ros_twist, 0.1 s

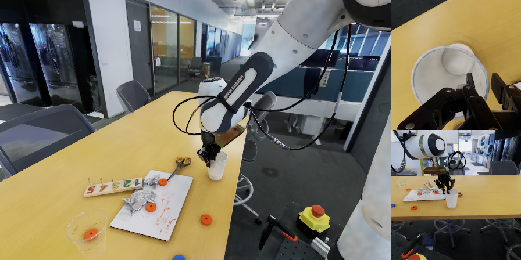R 498 -93 91, 0 -11 -99, 2 99 -11, 28. Camera 115 451 547, 59 -68 -42, -74 -67 3

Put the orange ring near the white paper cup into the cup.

twist: {linear: {x: -0.004, y: -0.003, z: 0.071}, angular: {x: 0.00, y: 0.00, z: 0.00}}
gripper: {position: 0.028}
